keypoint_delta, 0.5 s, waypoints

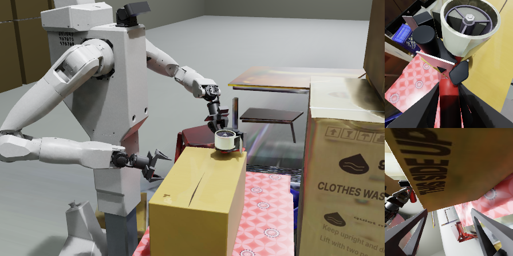R -117 794 1659, 90 36 25, -34 93 -10, 89. L 130 674 1757, 21 78 -60, -94 -1 -34, 36. Camera 1013, 0 34 94, 100 0 0

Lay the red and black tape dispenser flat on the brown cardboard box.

R500500500501496500498504499 L471500435522499508456498480
